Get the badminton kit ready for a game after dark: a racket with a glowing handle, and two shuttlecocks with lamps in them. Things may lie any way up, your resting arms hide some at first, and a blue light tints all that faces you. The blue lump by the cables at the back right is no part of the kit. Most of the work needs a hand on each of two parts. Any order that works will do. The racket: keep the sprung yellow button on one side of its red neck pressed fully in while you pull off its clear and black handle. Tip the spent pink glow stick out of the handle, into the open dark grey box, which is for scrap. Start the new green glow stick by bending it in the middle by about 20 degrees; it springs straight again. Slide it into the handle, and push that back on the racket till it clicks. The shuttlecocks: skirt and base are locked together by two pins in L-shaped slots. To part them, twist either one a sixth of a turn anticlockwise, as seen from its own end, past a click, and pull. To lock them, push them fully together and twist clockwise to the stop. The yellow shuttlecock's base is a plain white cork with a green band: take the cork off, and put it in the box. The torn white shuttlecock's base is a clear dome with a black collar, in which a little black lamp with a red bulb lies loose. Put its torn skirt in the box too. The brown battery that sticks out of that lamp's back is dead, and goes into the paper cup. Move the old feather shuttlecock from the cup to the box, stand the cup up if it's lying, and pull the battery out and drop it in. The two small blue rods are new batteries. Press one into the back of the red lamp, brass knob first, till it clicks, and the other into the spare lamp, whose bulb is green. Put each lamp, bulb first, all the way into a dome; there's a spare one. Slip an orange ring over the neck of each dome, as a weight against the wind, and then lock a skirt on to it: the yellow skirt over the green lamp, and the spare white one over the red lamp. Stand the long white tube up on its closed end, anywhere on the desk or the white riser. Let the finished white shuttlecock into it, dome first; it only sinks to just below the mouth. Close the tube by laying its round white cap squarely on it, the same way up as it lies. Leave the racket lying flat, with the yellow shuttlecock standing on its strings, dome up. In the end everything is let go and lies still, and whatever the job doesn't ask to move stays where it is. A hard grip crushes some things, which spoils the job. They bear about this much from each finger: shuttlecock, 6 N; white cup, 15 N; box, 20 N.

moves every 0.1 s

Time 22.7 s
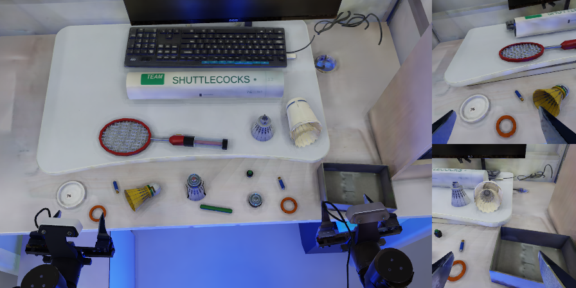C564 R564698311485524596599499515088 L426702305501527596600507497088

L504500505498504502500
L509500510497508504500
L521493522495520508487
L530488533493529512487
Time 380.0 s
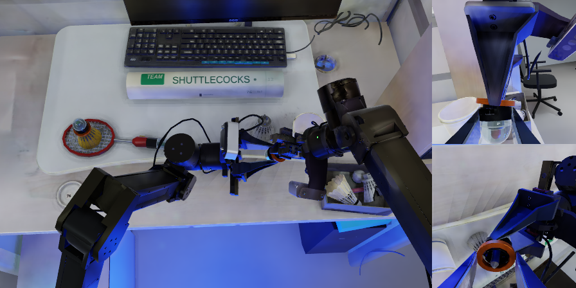C564 R528681330450584519414449498040 L528683330598481496498508400032

R499501500497497500490 L501499498
R499501500497497500490 L501499498
R500502500497497500490 L501499498
R499502500496497500490 L501499498
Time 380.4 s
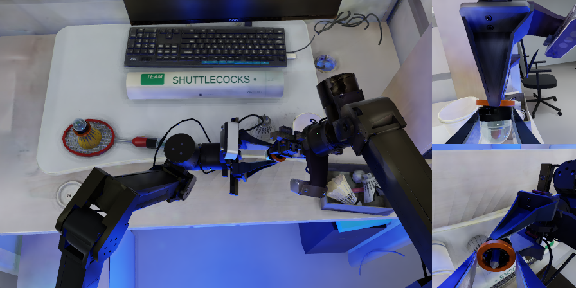C564 R528681330449585514414449498040 L528683330598481496498507400032

R499502500496497500490 L501499499
R499502499497497500490 L501499499
L501499498
L501498499
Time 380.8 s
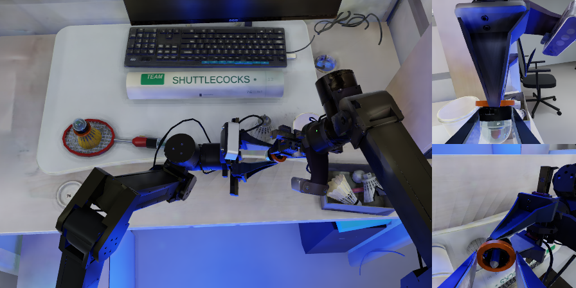C564 R528681330450586510414450498040 L528684330598482496497507400032

L501498499
L501498499
L501498499
L500498499
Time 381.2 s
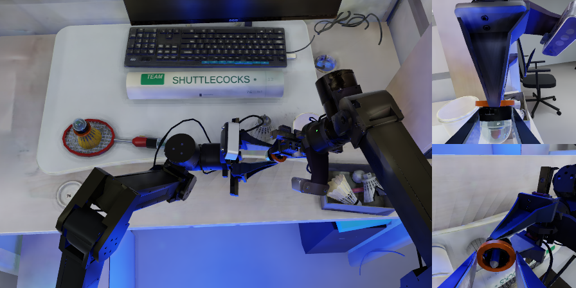C564 R528681330450586510414450498040 L528684330598482496497507400032

L500497499
L501497499
L501497500
L500497500
L501497499
L501497499
L501497500
L501497500
L500497500
R500499500500500501526 L501497500
R500500500500500500526 L501497500
R500500500500500500521 L500498500
R503499500 L497501504
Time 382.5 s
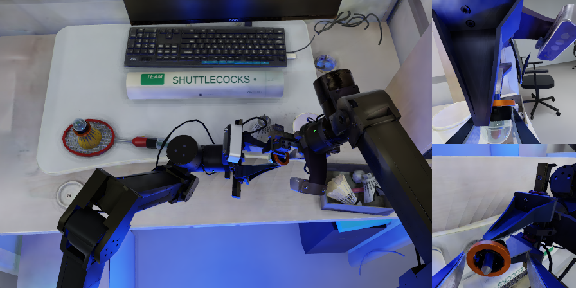C564 R527682330448585508414448497063 L529683328598481494495509401032

R504499500 L496502506
R504499500 L496502506
R504499500 L496502506
R504499500 L496502506
R504499500 L496502506
R508493499 L497502505
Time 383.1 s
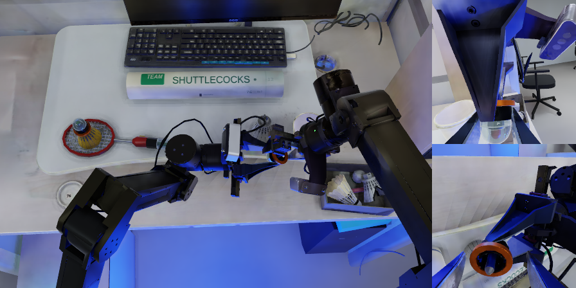C564 R527681330448585508414448497063 L529683329598481494496509400032

R511487498 L499501503
R513482498 L500501502
R512482496 L500501502
R508488496 L499500502
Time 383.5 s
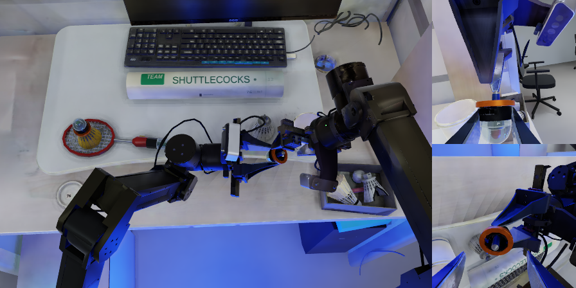C564 R531676329449586509414449498063 L529683329598481495496509400032

R503494497 L500501502
R501497498
R500498499
R500498499
R501498499
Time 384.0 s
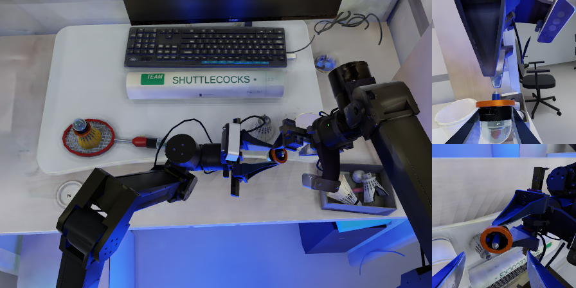C564 R531676329449586508414449497063 L529683329598481495496508400032

R501498499
R501498499
R501498499
R501498499
R500498499
hold
